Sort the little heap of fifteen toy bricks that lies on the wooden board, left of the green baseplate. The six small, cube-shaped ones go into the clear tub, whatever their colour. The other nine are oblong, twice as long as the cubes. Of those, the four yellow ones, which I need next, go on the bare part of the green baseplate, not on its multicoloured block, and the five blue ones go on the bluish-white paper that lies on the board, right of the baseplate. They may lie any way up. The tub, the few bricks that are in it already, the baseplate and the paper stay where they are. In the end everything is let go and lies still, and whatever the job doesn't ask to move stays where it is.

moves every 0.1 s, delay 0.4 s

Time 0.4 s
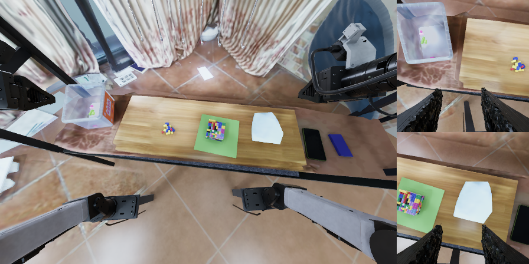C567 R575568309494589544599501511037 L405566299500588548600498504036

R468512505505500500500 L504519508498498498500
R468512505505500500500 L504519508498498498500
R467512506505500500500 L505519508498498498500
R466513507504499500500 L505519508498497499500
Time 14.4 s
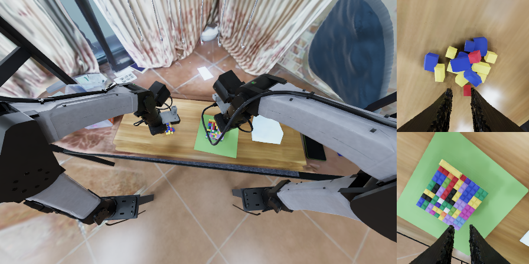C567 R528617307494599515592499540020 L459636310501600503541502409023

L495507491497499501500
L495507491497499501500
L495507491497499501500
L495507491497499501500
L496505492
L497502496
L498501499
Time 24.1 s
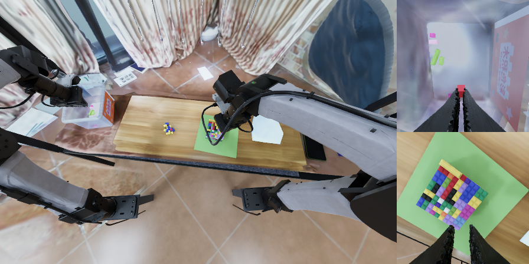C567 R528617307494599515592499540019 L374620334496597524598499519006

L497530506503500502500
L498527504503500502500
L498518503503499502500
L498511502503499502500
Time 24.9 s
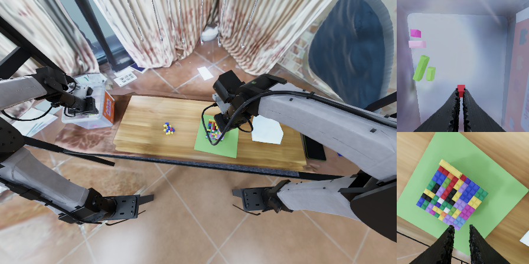C567 R528617307494599515592499540019 L374637336495596526598499519006

L500506499
L500506499
L500502498
L500498498
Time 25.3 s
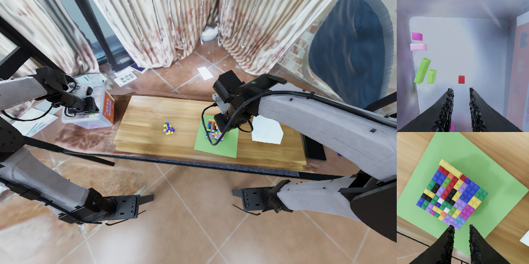C567 R528617307494599515592499540019 L373637336495596527598500519021

L500490498
L500482498
L500471498
L500462498
L501457498
L502453496
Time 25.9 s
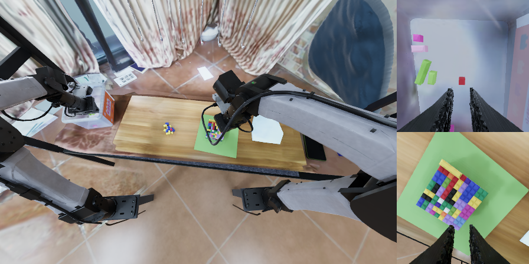C567 R528617307494599515592499540019 L373637336495596528598500519021

L502449495
L503446494
L505446493501508501500
L508447491500516500500
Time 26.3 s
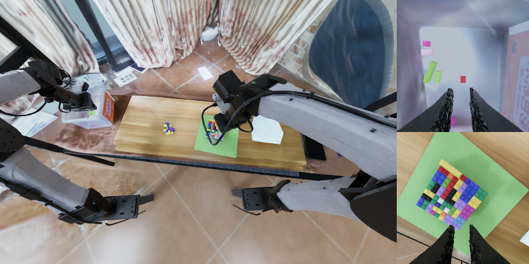C567 R528617307494599515592499540019 L372631338495596527598500519021

L517453488498523500500
L524460485497526500500
L533473481496528500500
L539480480496530500500
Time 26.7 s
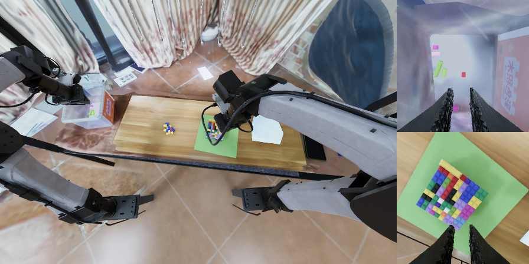C567 R528617307494599515592499540019 L372621339495596527598500518021

L544483482497531500500
L546483483498532500500
L545485482498531500507
L544489480498531501507
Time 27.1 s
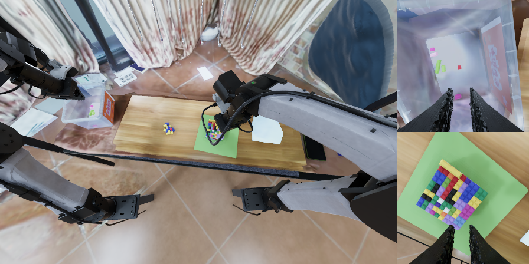C567 R528617307494599515592499540019 L375612337502597525600499496021

L543491479497531501500
L543491479497531501500
L543490480498531501500
L542491478498530501500
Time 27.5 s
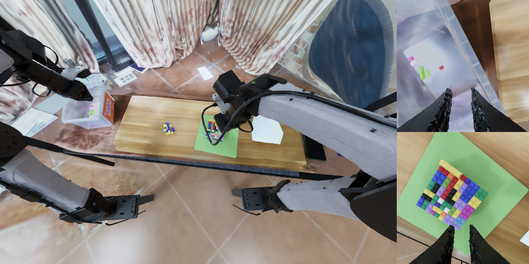C567 R528617307494599515592499540019 L385610335507597522596499471024

L541491477498530501500
L541492477498530501500
L540493477498530502500
L539494477497530502500
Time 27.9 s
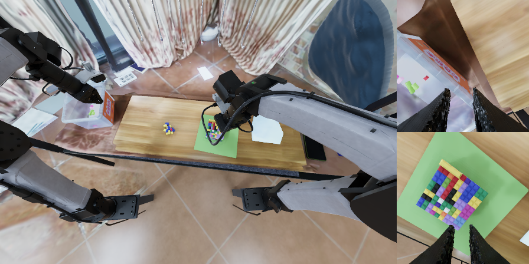C567 R528617307494599515592499540019 L396611333512598516584499446028

L538495476497530502500
L536496476498530503500
L533497475498528503500
L528496476498526504500
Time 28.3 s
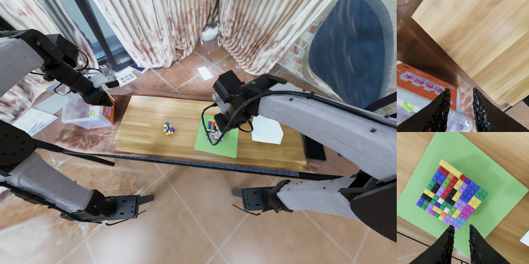C567 R528617307494599515592499540019 L409612330514599509563498423028

L522494479499522504500
L512493481499515504500
L508494481499513504500
L507493481499512504500
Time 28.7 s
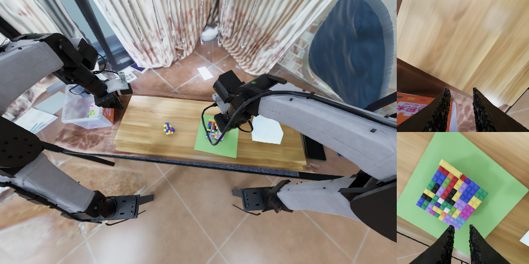C567 R528617307494599515592499540019 L420614328515599503540497408028

L508494481499512504500
L509493481499512504500
L508493482499511505500
L508493482499511505500
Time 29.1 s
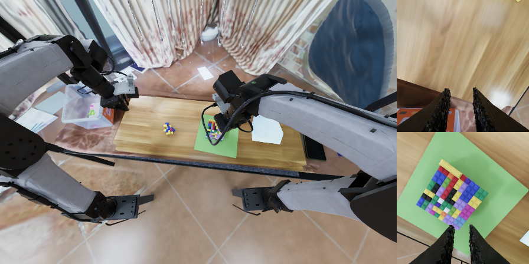C567 R528617307494599515592499540019 L425614327515599501527497404028

L506493482499510505500
L503493483499508504500
L500493483499505504500
L499492484499504504500
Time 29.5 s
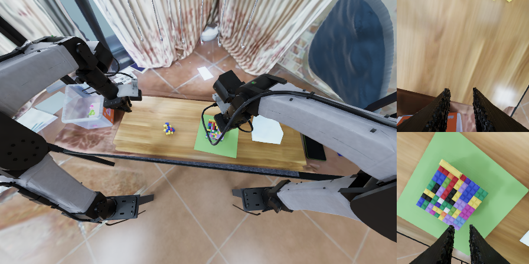C567 R528617307494599515592499540019 L428615326515599500518497402028

L498492484499504504500
L499491485499504504500
L499492485499504504500
L499492485499503503500
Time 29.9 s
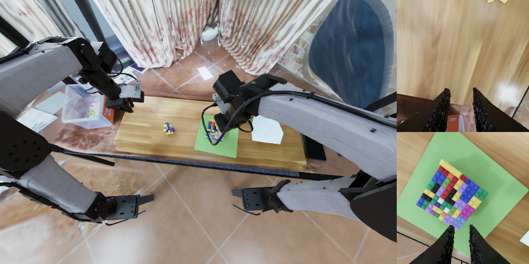C567 R528617307494599515592499540019 L430615325514599499514497401028

L499491484499503503500
L499491485499503503500
L499492485499503503500
L499491485499503503500
L499491484499503503500
L499491485499503503500
L499491485499503503500
L499491485499503503500
L499491485499503503500
L499491485499503503500
L499492486499503503500
L500495489499502503500
L500499494
L499502496
L499503497
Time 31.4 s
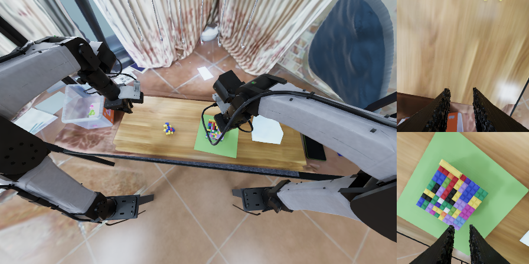C567 R528617307494599515592499540019 L429614324513599499513498401028

L499503497
L499503497
L499502497
L509505495499508501500
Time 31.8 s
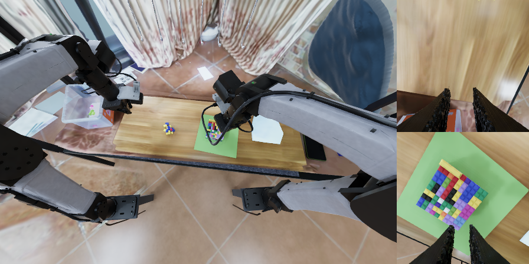C567 R528617307494599515592499540019 L430613322511599499511498401028

L520507493499516502500
L528509491499523503500
L531510491499526503500
L528511492499526504500
